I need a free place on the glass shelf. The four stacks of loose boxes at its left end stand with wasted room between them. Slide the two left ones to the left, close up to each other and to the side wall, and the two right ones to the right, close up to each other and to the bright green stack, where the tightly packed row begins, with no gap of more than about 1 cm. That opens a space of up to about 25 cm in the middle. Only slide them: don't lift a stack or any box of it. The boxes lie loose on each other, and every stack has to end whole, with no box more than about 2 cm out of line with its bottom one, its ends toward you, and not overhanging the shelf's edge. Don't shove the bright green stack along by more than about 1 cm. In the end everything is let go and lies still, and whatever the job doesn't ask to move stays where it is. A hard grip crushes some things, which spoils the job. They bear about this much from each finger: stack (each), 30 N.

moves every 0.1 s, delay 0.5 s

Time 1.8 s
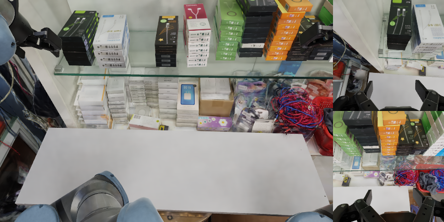C550 R592587370502587549600500497088 L414592377497588548600501504087

L558526530510481493500
L563525526511481492500
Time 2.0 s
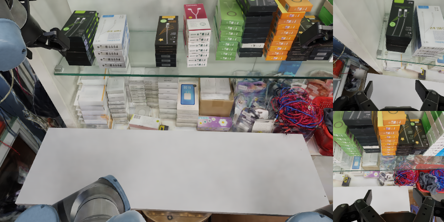C550 R592587370502587549600500497088 L417595382495588548599500511087

L567524522512481490500
L569523517513482489500
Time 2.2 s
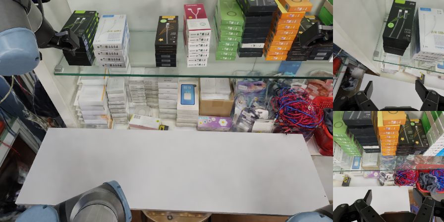C550 R592587370502587549600500497088 L420598385493587549599499516087

L570521512514483488500
L568519507514484487500
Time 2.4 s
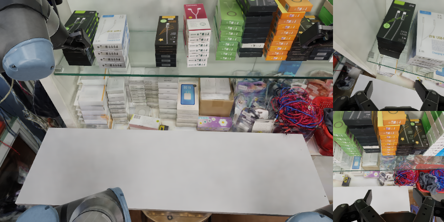C550 R592587370502587549600500497088 L428601390490585551597495526087

L565517503513486487500
L560515499512487487500
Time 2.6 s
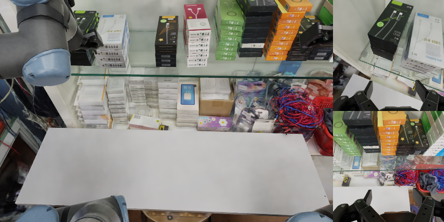C550 R592587370502587549600500497088 L433604392489584553595492531087

L554513496511489488500
L547511494510491489500
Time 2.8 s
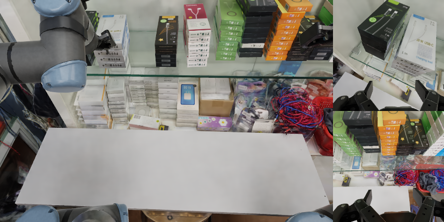C550 R592587370502587549600500497088 L441606395488581557591487538087

L538509494508493491500
L527506495506495493500
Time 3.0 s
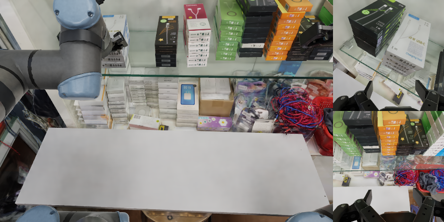C550 R592587370502587549600500497088 L451609397488578562587478545087

L517504497503497496500
L510503498502498497500
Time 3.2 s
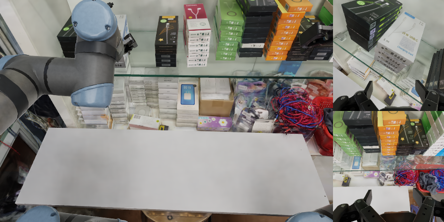C550 R592587370502587549600500497088 L459611397488575565583471548087

L505502499
L503502499
